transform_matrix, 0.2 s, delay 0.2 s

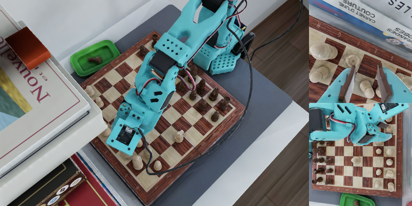R 290 33 85, 63 9 -77, 37 -91 20, 18. Camera 357 203 573, -29 -33 -90, -74 67 0
matrix: 0.683 0.375 0.626 0.290 0.416 -0.905 0.088 0.033 0.600 0.200 -0.774 0.085; gripper: 0.018

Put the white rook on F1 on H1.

matrix: 0.632 0.420 0.651 0.296 0.470 -0.876 0.110 0.047 0.617 0.236 -0.751 0.085; gripper: 0.019
